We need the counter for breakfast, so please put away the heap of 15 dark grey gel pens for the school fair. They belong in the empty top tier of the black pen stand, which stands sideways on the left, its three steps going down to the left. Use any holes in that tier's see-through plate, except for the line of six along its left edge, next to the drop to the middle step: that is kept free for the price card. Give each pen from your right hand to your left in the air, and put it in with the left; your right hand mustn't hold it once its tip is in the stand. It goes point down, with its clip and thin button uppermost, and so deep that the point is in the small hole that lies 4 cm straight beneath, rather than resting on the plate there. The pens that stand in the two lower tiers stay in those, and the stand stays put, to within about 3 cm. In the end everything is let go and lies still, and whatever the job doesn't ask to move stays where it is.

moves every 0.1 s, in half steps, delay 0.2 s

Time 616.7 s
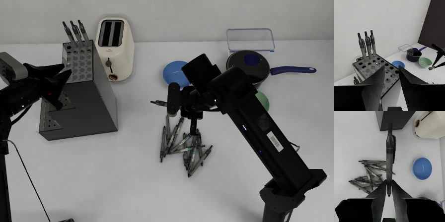C564 R510670335463589527513476596010 L444631341563525573577492436025

R489470481494524523491 L552506455483494479500
R489470481494524523491 L554506459483494479500
R488470482493522522491 L553506464483494479500
R486470481493522522491 L554506466482494481500
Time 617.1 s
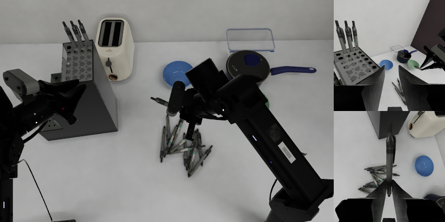C564 R509665330458585530530482594010 L455633331565525572576475439025

R486470481492522523491 L556508470483494482500
R485468483493522524491 L557510473485494480500
R483466486493522524491 L558512479485492480500
R481466489493522522491 L557512480485492480500
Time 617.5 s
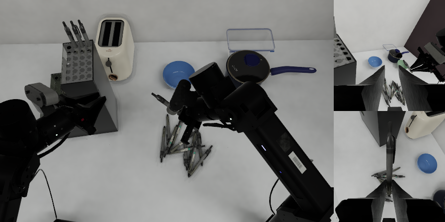C564 R507660326452582532545491589010 L468636325568525569572460443025

R476468496492522523491 L557514487485492480500
R473468504492522523491 L556516492483492479500
R481476507496514517491 L533508498491494484500
R489486505501506510491 L529508503492494487500
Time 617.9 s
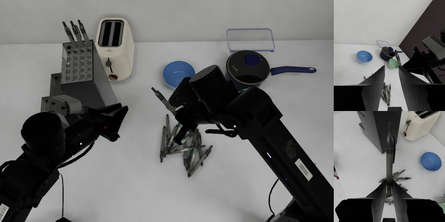C564 R504656324447578534556501583010 L478639321569525568568448449025

R495492504 L534510503492494487500
R495492504 L535512505492496487500
R495492504 L518506505494496491500
R495492504 L514502504497496491500
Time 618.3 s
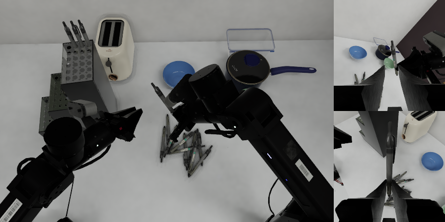C564 R503655324446576535559506580010 L487643321570524567565439455025

R496494502 L516502506497496491500
R499496502 L516506506497498493500
L513504506497498493500
L511502505497498493500
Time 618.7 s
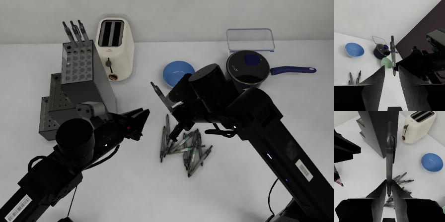C564 R503654325445575535559506580010 L490645322570524567563435458025

L511502505497498493500
L511502505498498496500
L509502504498498496500
L505498503
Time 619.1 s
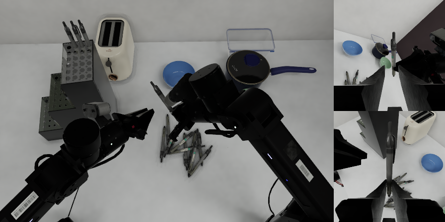C564 R503654325444575536559506581010 L492646322571523567561432459025

L502494501
L499496502
L499494502
L499494502
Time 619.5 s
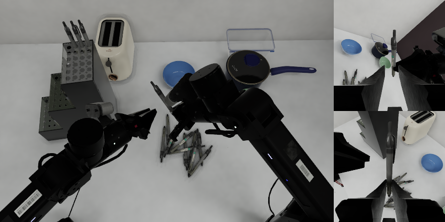C564 R503654325444575536559506580010 L493647323570523567561431460025

L499496502
L499496502
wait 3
L522502514
L546508528502500501500
L545512530
L531508526
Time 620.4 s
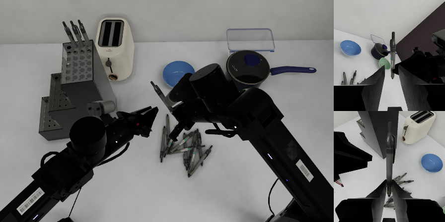C564 R503654325444575536559506580010 L497647326570523567561431460025

L516498516
L511496509
L507500504500502500475
L504500501500502500475
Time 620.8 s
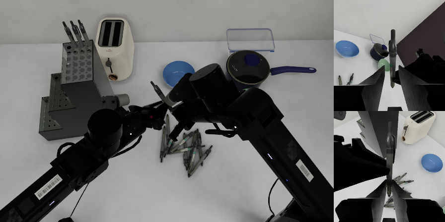C564 R503654325444575536559506580010 L501649329570523568561431460025

L501498498500500500488
L500500500500500500491
L500502500499500502491
L500502500499500502491
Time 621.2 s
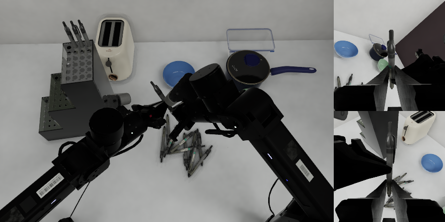C564 R503654325444575536559506581010 L502648329570523567561431460010

R500500500500500500514
R500500500501500498509
R500500500501500498506
hold
hold
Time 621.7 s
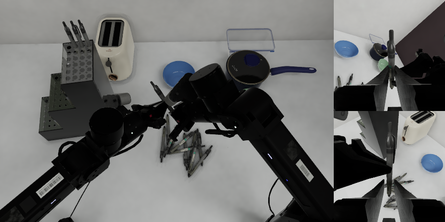C564 R503654325444575536559505581019 L502649329570523567561431460010

hold
R510488492 L489492509
R521474487 L475484519
R527488482491510499500 L470462523508502506491
R531512480482518498500 L474444521514504514491
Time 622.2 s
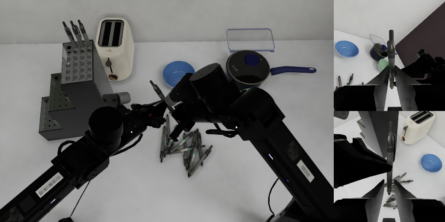C564 R504651324444575536559505581019 L499647331569523568561431461010

R527524482478522497500 L480444515515506517491
R522530486478524497500 L476452522515506517491
R521536487481524497500 L470458530515506520491
R518540488481524497500 L472458532515506520491
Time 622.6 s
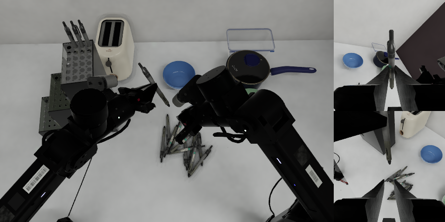C564 R508653321448579534566511574019 L494636336568522570565439455010

R515538488482526498500 L469458535515506520491
R512538489482526498500 L468458537515506520491
R513536492484526499500 L467464535514506519491
R514542490482530498500 L464470532512506518491
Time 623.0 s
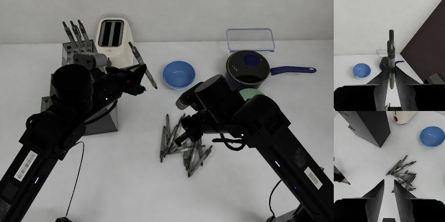C564 R512662317457585530578518560019 L487626345566523571572454448010

R515550488479536496500 L461474529512506518491
R517556490479540496500 L456480526514506519491
R517556490479540496500 L452484525514506519491
R517554490482542495500 L448492520512508518491
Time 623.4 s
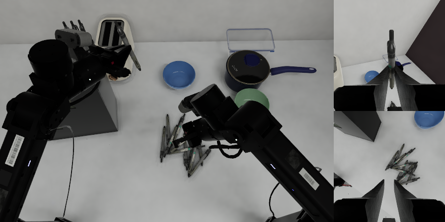C564 R514670315464589527587522544019 L479620351564523573575465445010

R517556490483542493500 L444498515512508518491
R518556491483542493500 L443506510512506518491
R518556491484542492500 L442510507513506516491
R517556490484544492500 L442514504513508516491
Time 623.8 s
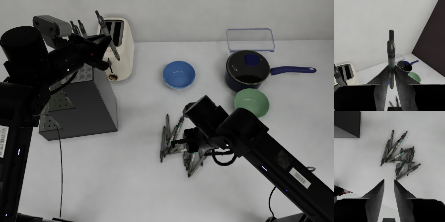C564 R517682312475594522596522516019 L466618356562524574578480441010

R517558490487544491500 L442514504513508516491
R516558491488544489500 L445516507515508517491
R517558492488544489500 L446518512513506516491
R517558492489546488500 L459518528509506511491
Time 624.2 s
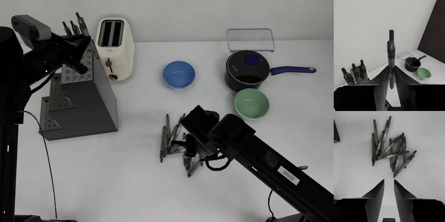C564 R520693309486598517598516489019 L453620358561525575578493438010

R517560492492544487500 L474520543504506505491
R512538496497530491500 L490516529
R510532499497528491500 L505512525
R510534499497528491500 L517506526
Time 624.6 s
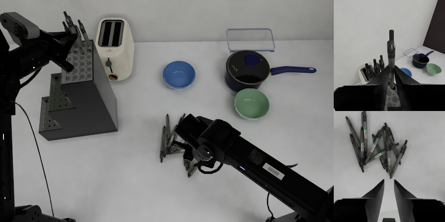C564 R522703307496599512593508465019 L446625364560526575578499438010

R512540496495528489500 L519510529
R511522498498518492500 L509510518
R510518499500514493500 L504502508
R510520499500514493500
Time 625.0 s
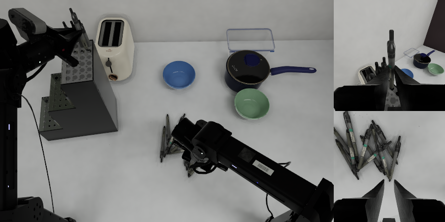C564 R522708307501600510588504453019 L448626368562526575577500436010

R510522499498516492500
R510518499500514493500
R510518499500512493500
R510518499500512493500
